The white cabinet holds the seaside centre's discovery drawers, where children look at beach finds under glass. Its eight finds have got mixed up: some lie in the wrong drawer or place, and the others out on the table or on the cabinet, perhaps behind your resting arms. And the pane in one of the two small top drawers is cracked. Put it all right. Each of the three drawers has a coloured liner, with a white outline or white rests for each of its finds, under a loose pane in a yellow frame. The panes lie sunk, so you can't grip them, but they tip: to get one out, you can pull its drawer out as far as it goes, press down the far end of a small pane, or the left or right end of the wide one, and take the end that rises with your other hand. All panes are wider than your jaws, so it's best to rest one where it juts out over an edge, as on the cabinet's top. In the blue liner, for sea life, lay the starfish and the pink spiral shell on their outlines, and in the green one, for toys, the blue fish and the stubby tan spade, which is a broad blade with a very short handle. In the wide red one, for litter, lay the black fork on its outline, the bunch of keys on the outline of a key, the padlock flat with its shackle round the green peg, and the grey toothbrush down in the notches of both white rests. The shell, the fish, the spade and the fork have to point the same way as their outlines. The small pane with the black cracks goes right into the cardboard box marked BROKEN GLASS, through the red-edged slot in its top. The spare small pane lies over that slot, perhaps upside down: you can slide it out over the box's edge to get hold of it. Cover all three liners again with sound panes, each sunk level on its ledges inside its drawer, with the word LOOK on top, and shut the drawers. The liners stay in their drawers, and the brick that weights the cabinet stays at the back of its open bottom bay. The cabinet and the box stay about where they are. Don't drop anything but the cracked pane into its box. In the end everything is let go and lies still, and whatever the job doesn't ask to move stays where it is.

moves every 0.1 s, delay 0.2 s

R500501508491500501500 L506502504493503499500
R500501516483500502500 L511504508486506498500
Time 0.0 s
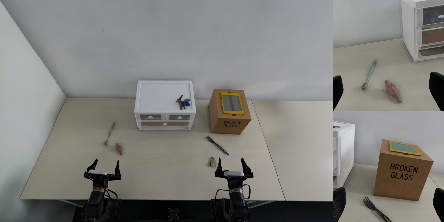C555 R580706325510513599598482493099 L430714323494523597599513503098

R500500536471499504487 L524506517475510497493
R500499553464499504487 L535507525468513496493
R500498570464500505482 L544508532466512496490
R500499550477500503488 L535506525476507497493
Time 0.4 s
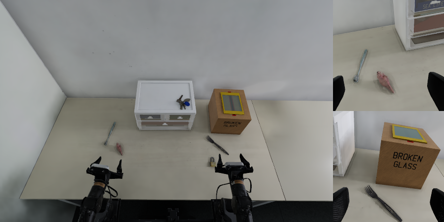C555 R580706335509541591599484498087 L436716327504546589599512489092

R501501554479500503494 L538509528477505500500
R501504563479500502487 L545512535478503503493
R501500578479501502488 L556514543477502504493
R501499583483502503482 L560514547483498504490
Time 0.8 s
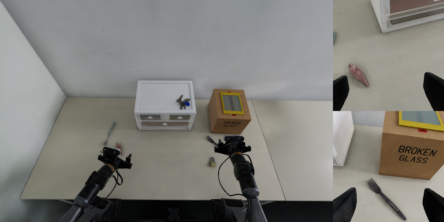C555 R581706355506566575599489501068 L450719337512570570597505478082

R501500583485502502487 L560515547488495505493
R501499583489502501482 L559515547494491504490
R501499583492503501488 L559513548498489504492
R501499581495504501483 L558513548503487502489
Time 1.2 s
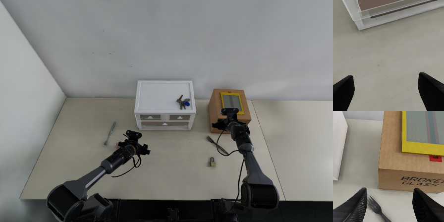C555 R582706385506579562600492501044 L471724354506582557598507479069

R501499581498504500487 L557512548506485501493
R501499573500503500485 L552511544508485499492
R501500565502503500491 L547509540510485497494
R501512543502502500495 L534507529509488497495
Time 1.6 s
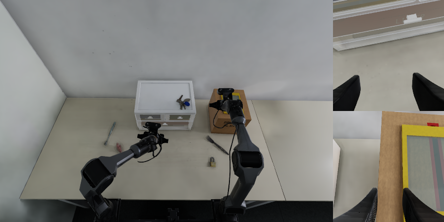C555 R583706413507580559600493497022 L491729370496579561599510493056

R501523526 L523504521507491498500
R500525512 L510501512504495499500
R499519508 L504500506502497500500
R499509504 L501499502
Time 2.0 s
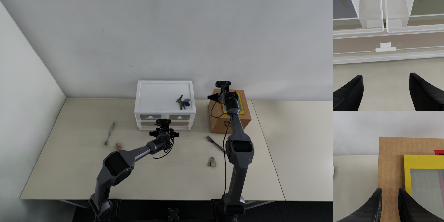C555 R584713424508580559600494495018 L501732378493574566600506503052

R499504502
R499503501
R499503500
R499504500
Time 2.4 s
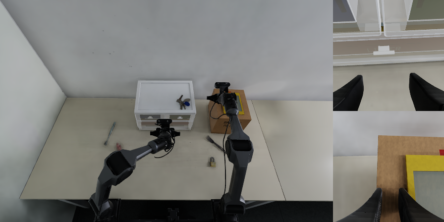C555 R584714425508579560600494494018 L501732378493574567600506504052

R499504500
R499503500
R499503499
R499503499
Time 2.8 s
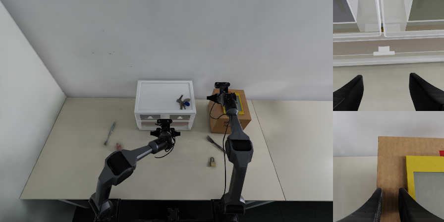C555 R584714426509579561600494494018 L501732378492574567600506505052

R499503499
R499503499
R499503499
R499503499
R507503498 L498503508
R515502498499501500500 L496506516500499500500
R522502495 L496509522
R527503491 L495510525
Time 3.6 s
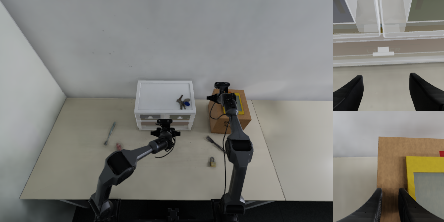C555 R584714426509579561600493495017 L502732379492574567600506505052

R533503488 L496509522
R535503487 L498506518
R534503488 L499503511
R532502489 L499502506
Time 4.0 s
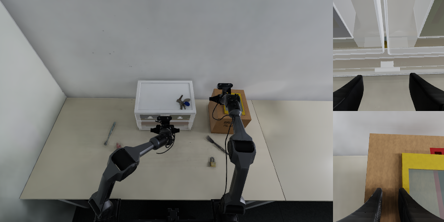C555 R589714423507578562600494495017 L500735386490573567599508507052

R525502491 L500501503
R518502494 L500501502
R514502496 L499501502500500498465
R513502496 L499501501500500499465
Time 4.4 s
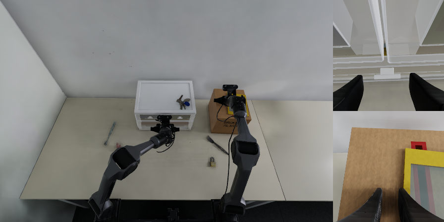C555 R594714421508579561600494495017 L501736387490573567599508506052

R512502496 L499501501500500499479
R512502496 L498501501500500500489
R511502497 L498501501500500500489
R508502498 L498501501500500500489
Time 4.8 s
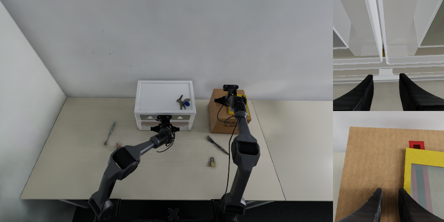C555 R595714421508579561600494495017 L501736387491573567600507506028

R504502498 L499501500
hold
R499502499
hold
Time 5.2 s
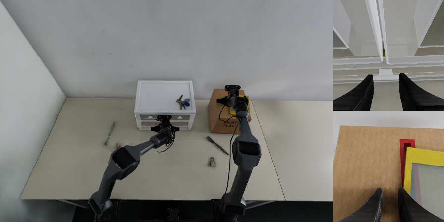C555 R597714421509579561600494494017 L501736387491573567600507506028

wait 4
L501501487
L503501474499501500490
L503502454
L503502439
L503502431
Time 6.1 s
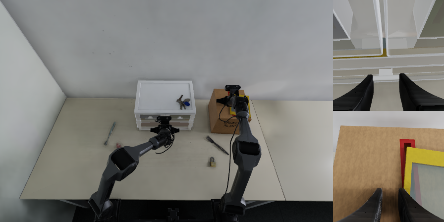C555 R597714421509579561600494494017 L501736382493573568600505505028

L503502429
L503501429
L504501429
L503501437
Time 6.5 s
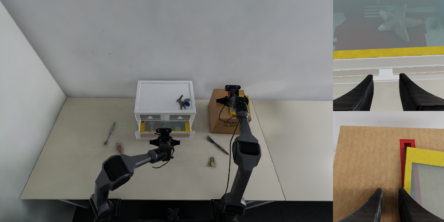C555 R597714420509579561600494494017 L501736361493573568600505504028

L503500445
L503500458
L503500467
L503499478
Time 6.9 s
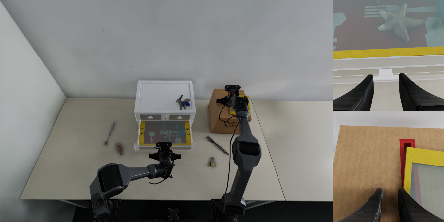C555 R597714420509579561600494494017 L501736344493573568600505505028

L502499486
L502499490500500501518
L503499491500500501518
L502499492500500501512
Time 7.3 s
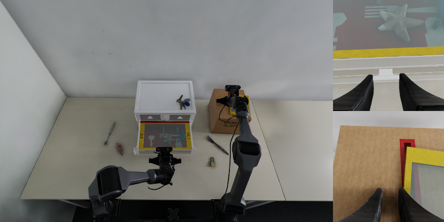C555 R597714420509579561600494494017 L501736341492573568600505505033

L502498494
L500498496
L500498499
hold
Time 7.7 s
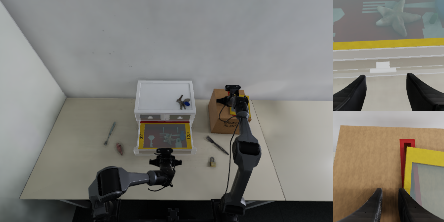C555 R597714420509579561600494494017 L502736339493574567600506505045

hold
hold
hold
hold
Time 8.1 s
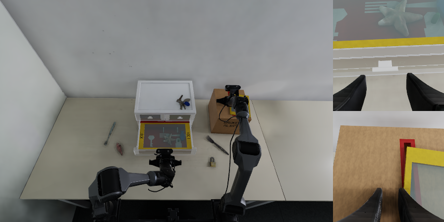C555 R597714420509579561600494494017 L502736339492573568600507505045

hold
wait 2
R505500496
R511500491
R517500487
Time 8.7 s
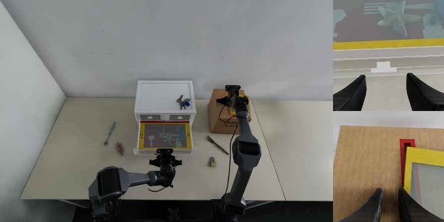C555 R597714420509579561600494494017 L502735339492573568600506505045

R522500485
R523500486
R523500488
R517500493
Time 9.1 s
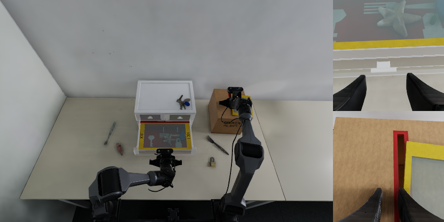C555 R601714416507579561600494495017 L502736339492573568600506505045

R513500497
R509500499
R508500499
R508500500
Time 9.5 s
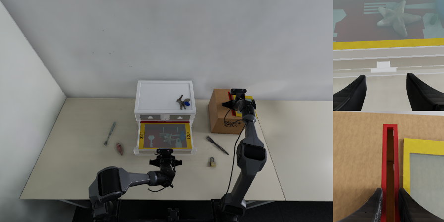C555 R603714414507579561600495495017 L502736339492573568600506505045

R508500500
R507500500
R507500500
R505500500
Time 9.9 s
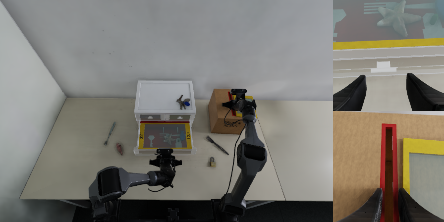C555 R604714414507579561600495495017 L502736339492573568600506505045

R503500501
R502500501
R502499501
hold
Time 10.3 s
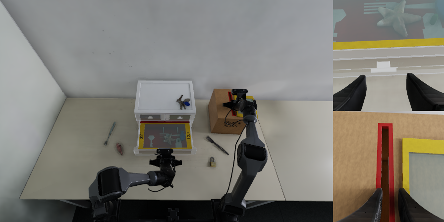C555 R605714413508579561600494494017 L502736339492573568600506505045

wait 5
R495488499 L499499490499502501500
R490476497 L498498480499504501500
R482469490499500501500 L488490479498517503500
R473463487 L477482483498529505500
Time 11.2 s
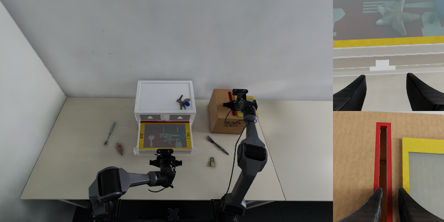C555 R606714412509580559600493494017 L503736336493574567600507503045

R451469478500500504500 L473475487501539506500
R433475472500500505500 L472471491505545505500
R420485466499500506494 L472469493513545506495
R418490464499500505494 L472469494519545506495
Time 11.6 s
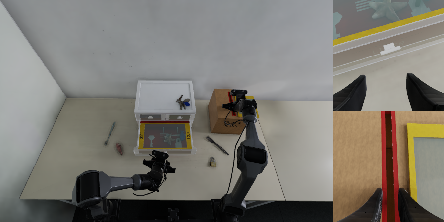C555 R597712404508585552600495492017 L494729331514575565594511467045

R419492463500499505495 L471471500525541509495
R420493462500498504500 L471472504530539511500
R419498461500497504500 L473475512533535515500
R419502460499496504500 L473477516533532519500
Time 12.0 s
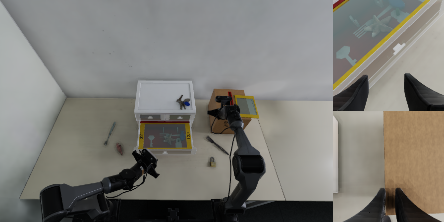C555 R574714391506589546600497493009 L483719331539561569568531434039

R443494475502497504500 L483487511524521513500
R444493475503496504500 L489494507517517512495
R461488485505497503500 L490496510517512509495
R449492477504496503500 L482493523524514513500
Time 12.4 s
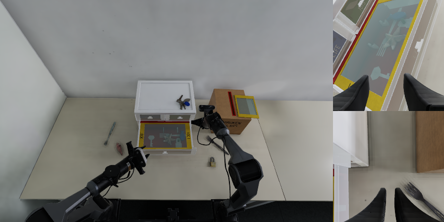C555 R555720380505591540600496496009 L475714336550548572540561432036

R442495474504495504491 L478490534531517519500
R437498470504494504491 L476489540535519524500
R451503479504495504500 L478490540536520526500
R467506489505497505500 L478487542537521525500
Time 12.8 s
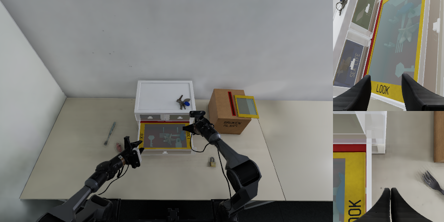C555 R541724371505592539600494501000 L468713346553537576515584448034

R479505497505498505500 L480485540537520522494
R483503499504499505500 L481485536536519520494
R484504498503499505500 L487488526529515514500
R484506497503498504500 L491490517521511510500
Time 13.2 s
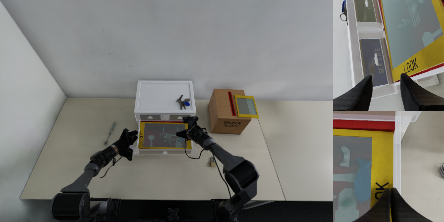C555 R536728369504591541600495502000 L459711361562524575482597484029

R485508496502498504500 L496493508512506504500
R485509495501498504500 L499495503506503501500
R487506495501498503500 L500496500503502499500
R488503495500498503500 L500496500
